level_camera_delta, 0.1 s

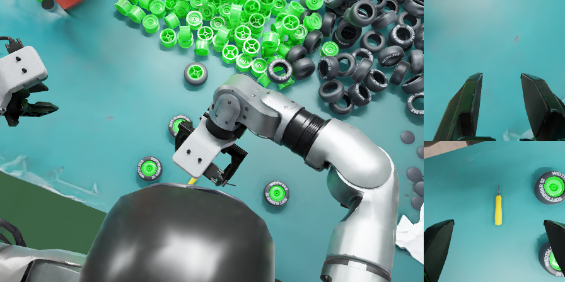R -22 634 97, -33 83 -44, -78 2 62, 81. L -281 597 206, 40 89 23, 49 0 -87, 35. Camera 723, 0 98 22, 100 0 0

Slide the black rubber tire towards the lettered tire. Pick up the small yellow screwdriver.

R498496502501500501501 L500500500500500500499
